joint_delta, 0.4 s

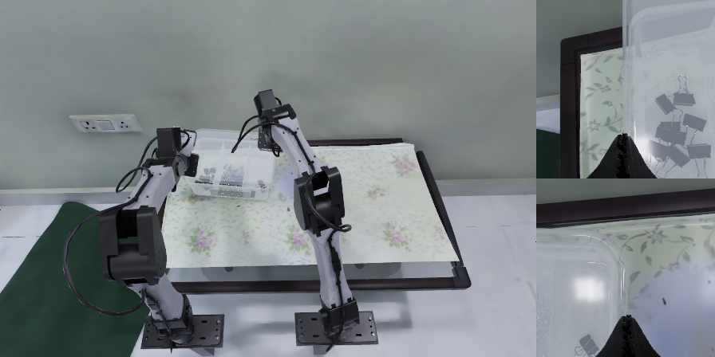R joints 18 130 125 -62 11 22, 515 -62 134, 41 -6 -91, -11 -99 1, 2. L joints 2 98 70 -19 -2 14, 464 222 138, 67 5 -74, -13 -98 -18, 2. Camera -153 -37 938, 56 0 -83, -2 -100 -2

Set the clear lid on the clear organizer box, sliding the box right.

R504491440550510508498 L504512479529510503498
